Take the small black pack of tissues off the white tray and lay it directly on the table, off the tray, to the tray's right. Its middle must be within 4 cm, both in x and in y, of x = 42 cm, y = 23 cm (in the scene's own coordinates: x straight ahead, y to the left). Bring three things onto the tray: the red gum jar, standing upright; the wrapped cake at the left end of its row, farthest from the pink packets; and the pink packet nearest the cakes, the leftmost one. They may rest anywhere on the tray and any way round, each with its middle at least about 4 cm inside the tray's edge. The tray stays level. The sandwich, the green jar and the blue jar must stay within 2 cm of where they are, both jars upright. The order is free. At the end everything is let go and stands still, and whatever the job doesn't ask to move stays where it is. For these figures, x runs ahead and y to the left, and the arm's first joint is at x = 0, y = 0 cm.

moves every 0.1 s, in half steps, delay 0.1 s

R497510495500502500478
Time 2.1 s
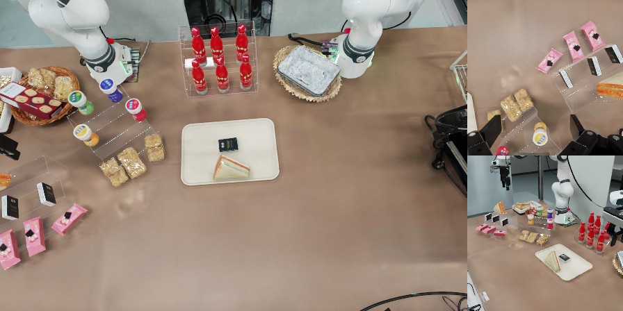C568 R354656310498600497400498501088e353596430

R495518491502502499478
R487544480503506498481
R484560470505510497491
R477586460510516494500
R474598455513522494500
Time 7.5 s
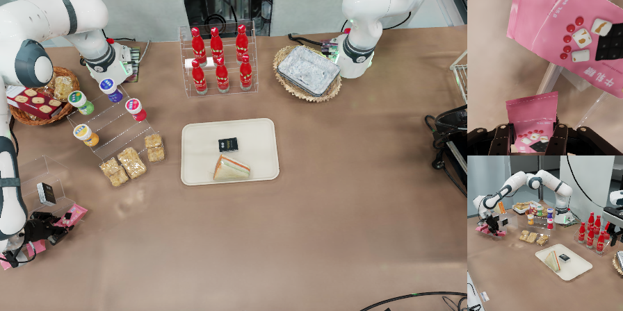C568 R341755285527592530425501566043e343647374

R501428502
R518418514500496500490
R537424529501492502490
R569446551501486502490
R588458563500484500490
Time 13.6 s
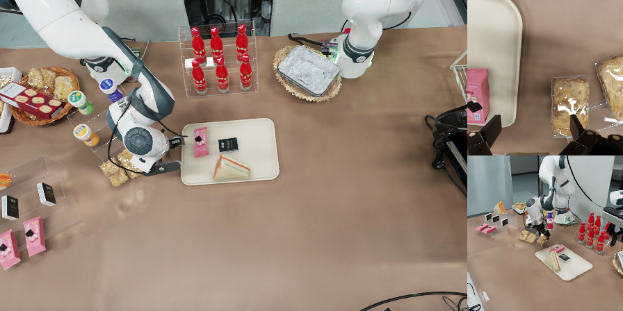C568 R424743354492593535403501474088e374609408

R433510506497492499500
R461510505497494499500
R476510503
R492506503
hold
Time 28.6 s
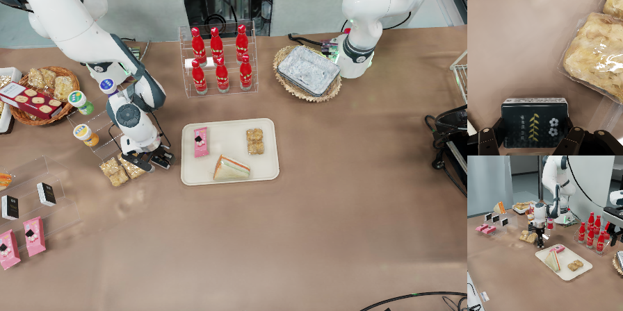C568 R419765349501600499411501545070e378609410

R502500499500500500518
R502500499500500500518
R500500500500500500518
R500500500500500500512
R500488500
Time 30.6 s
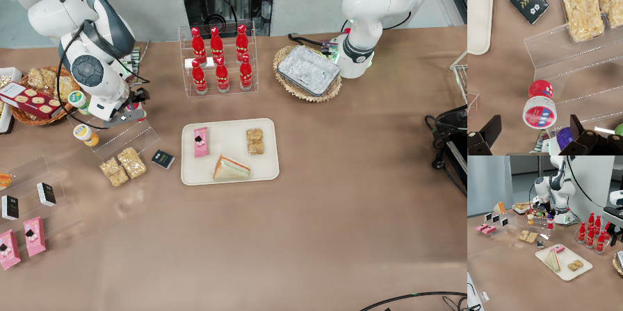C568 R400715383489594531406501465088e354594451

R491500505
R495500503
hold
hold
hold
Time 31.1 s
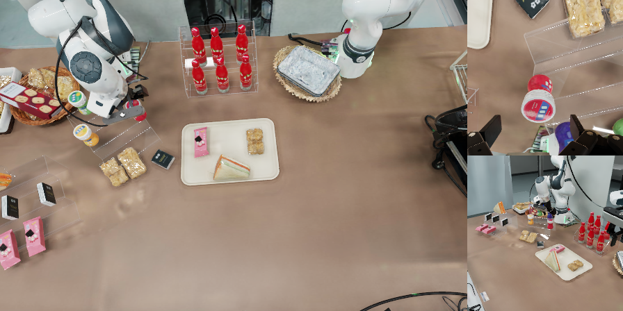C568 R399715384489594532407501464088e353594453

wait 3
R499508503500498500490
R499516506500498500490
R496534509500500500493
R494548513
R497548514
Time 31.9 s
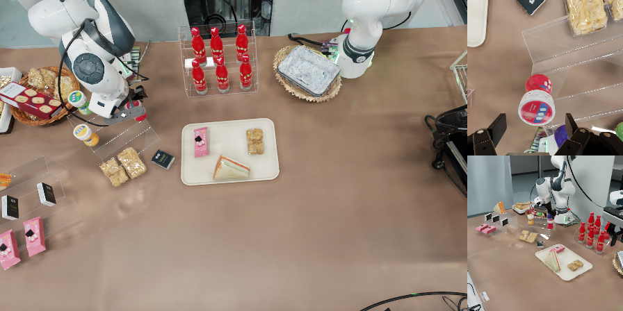C568 R398719386488594532407501464078e353594453

R500538512
R501524506
R500522504
R500516504
R502512503
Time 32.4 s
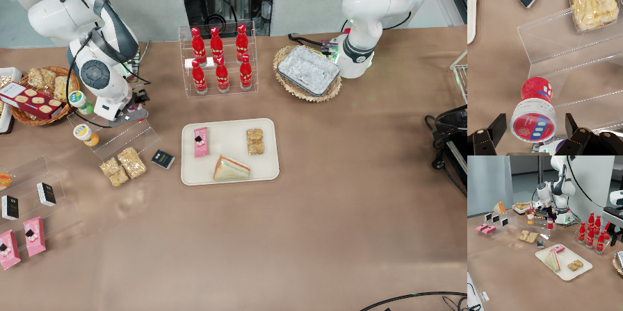C568 R397727389488594531407501464078e354594450

R503506501
R503504501
hold
hold
hold
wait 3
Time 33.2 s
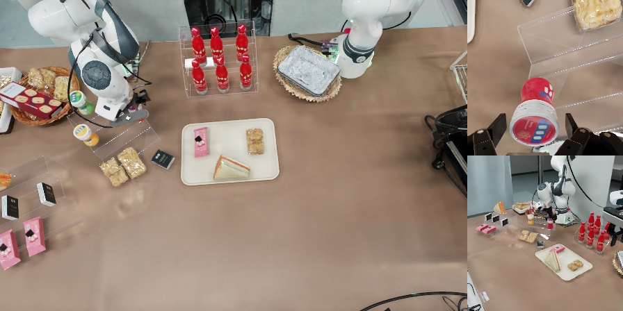C568 R397728389489594531407501464078e355594450

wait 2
R502498499500500500460
R502498499500500500460
R500498500500500500460
R498500501500500500460
R500498500500500500460
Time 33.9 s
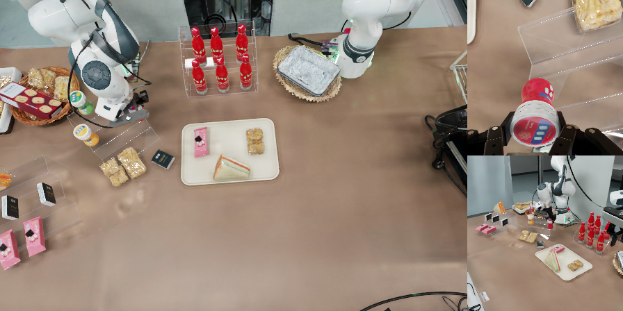C568 R397728389489594531407501464055e355594450

R500498500500500500460
R501490497500500500460
R503482493500500500460
R529480487
R553486483500502500490
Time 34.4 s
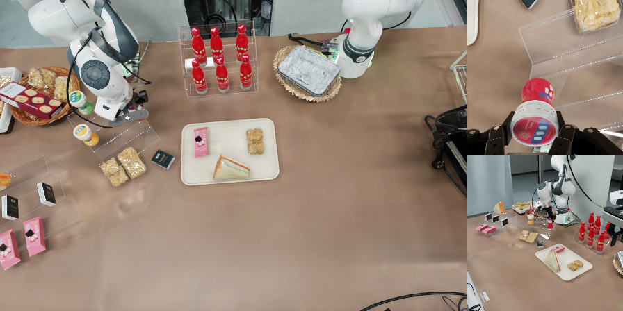C568 R398726388489594531407501464054e355594449

R590498482501508502490
R605504480501510502490
R620510477500512500490
R623514475500514500490
R623518475500514500490
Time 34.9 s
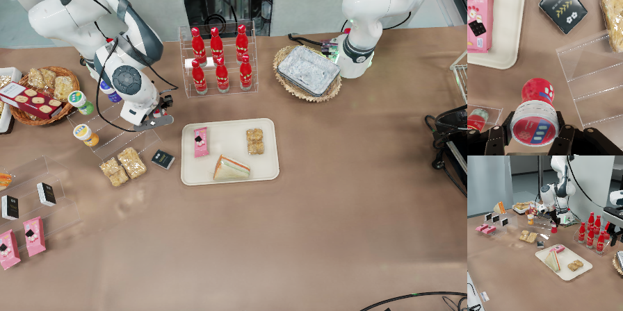C568 R423727383491594532404501471054e365596437

R623518475501514502490
R625520477500516500490
R623520478500516500490
R620524477500514500490
R617526477501512502490
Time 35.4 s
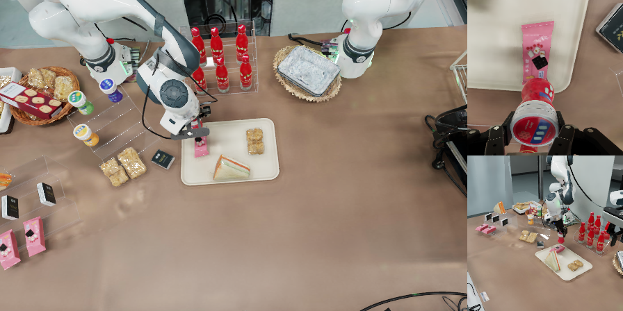C568 R456733378496594533401502485054e380605420

R604528478499510503490
R590528482499508503490
R564524486498506501490
R549524488
R525520491500502500490
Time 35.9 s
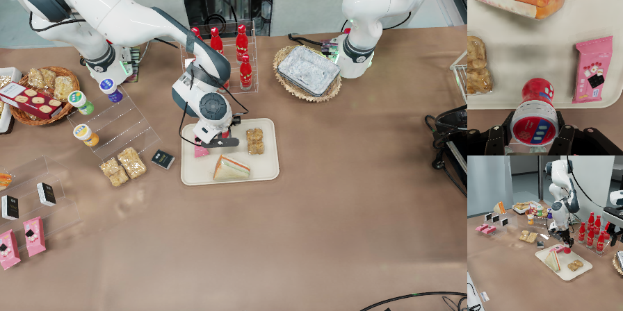C568 R479740374499594534400501492054e393618409

R516516495
R504506495
R503500498
hold
hold
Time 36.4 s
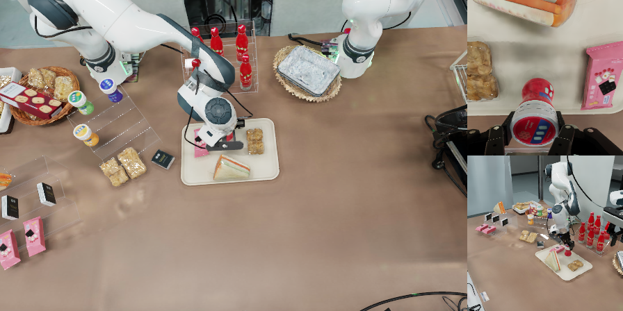C568 R482743373499594534400502493054e396621407

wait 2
R499512498
R499522498
R499532498
R502532499
R502522499
R500516500
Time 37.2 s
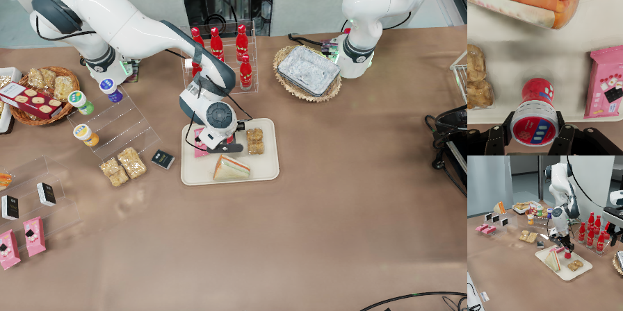C568 R482749373499594534400501494054e397623406

R499506498
hold
hold
hold
R499502498498500501534
R499500498498500501534
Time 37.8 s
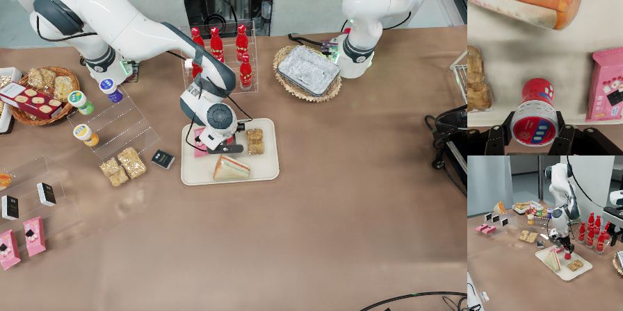C568 R482750373499594534400501493054e397624406

R499500498498500501534
R501498502500500500526
R501490497500500500518
R501482494500500500510
R502458487
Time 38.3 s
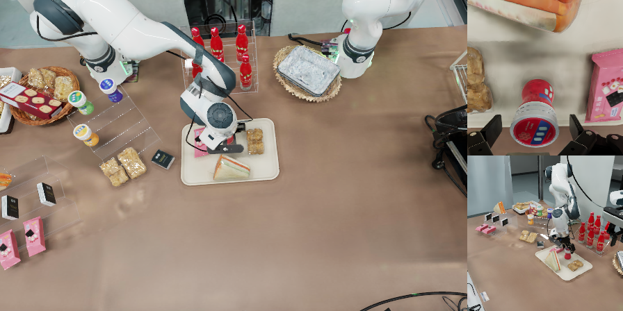C568 R482750373499594533400501493087e397624406

R500440481
R501416478
R499404479
R500408486
R501418490
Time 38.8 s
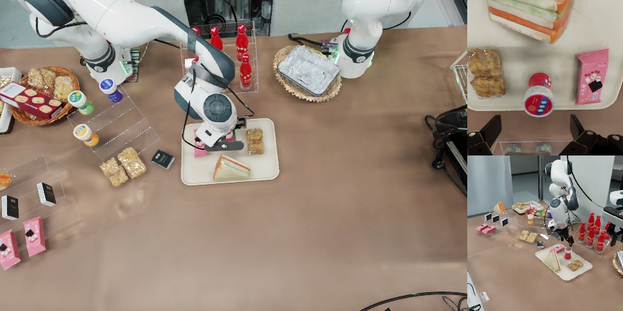C568 R482731367499595533400501493088e394619408

R502440492
R501452494
R499480498
R499502503
R502510503
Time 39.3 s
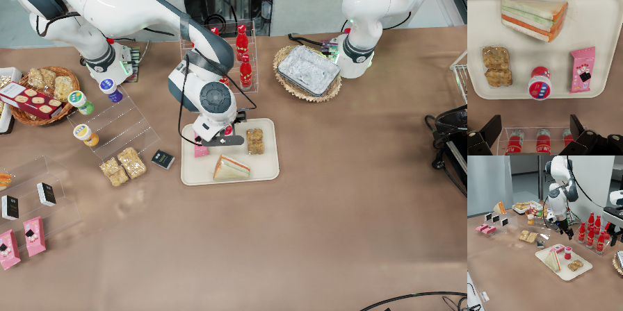C568 R482718366498594533400501493088e392616410

R503504501
R501496502
R501496502
hold
hold
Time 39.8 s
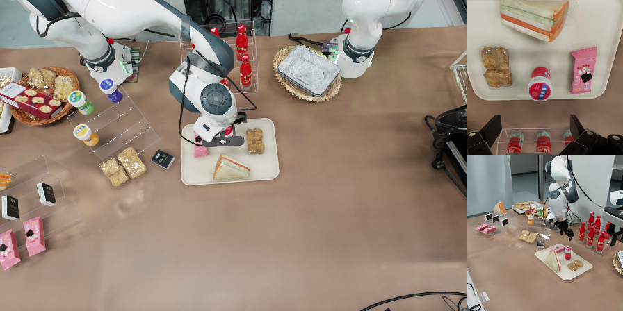C568 R482720366499594533400501493088e392617410

hold
hold
hold
hold
hold
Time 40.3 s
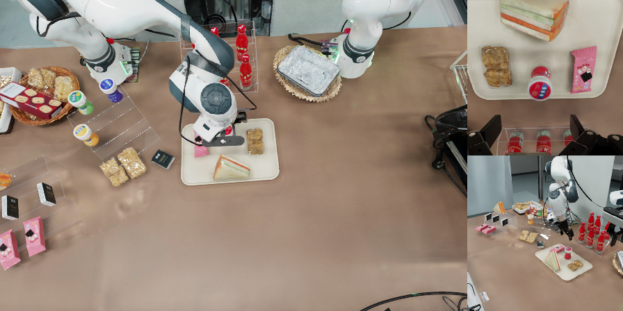C568 R482719366499594533400501493088e392617410

hold
hold
hold
hold
hold
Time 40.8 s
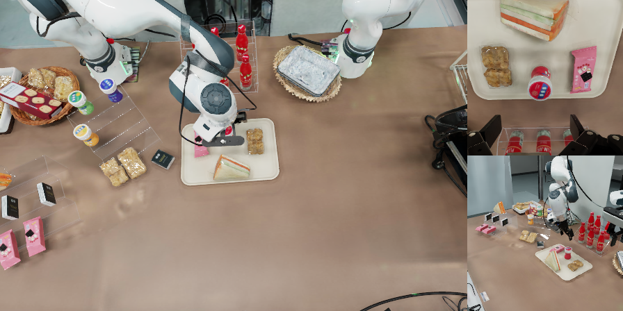C568 R482719366499594533400501493088e392617410

done
